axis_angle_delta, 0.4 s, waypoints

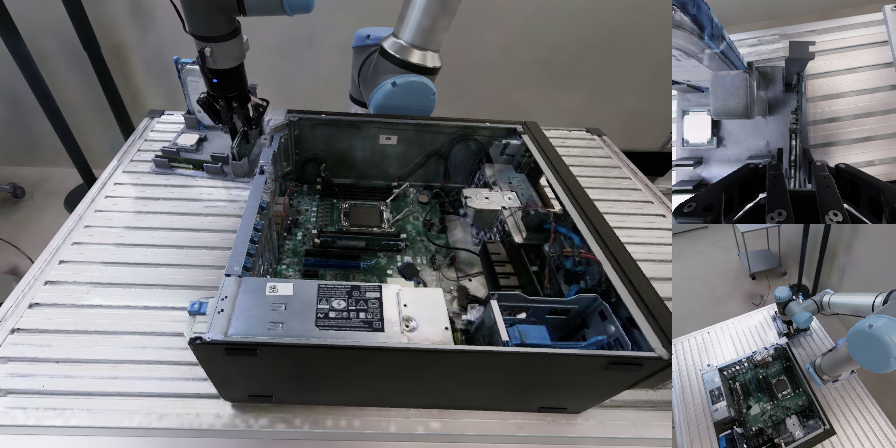R 139 -284 69, -14 3 -99, 17 99 0, 27. Camera 767 -107 468, -69 3 -72, 0 100 4

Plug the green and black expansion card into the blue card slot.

position: -0.1 0.0 -0.5; gripper: 2.7
